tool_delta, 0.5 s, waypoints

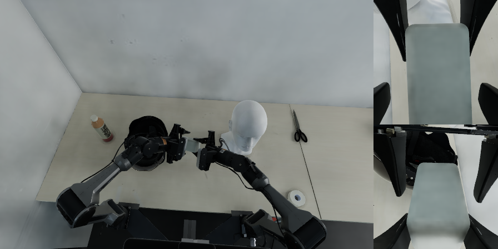R 50 748 348, -68 49 54, 13 -65 75, 50. L 2 753 365, 65 66 39, -20 64 -74, 88. Camera 1012, 1 86 52, 100 -2 0

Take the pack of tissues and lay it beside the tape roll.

R496500466499500503458 L494487480505503498501
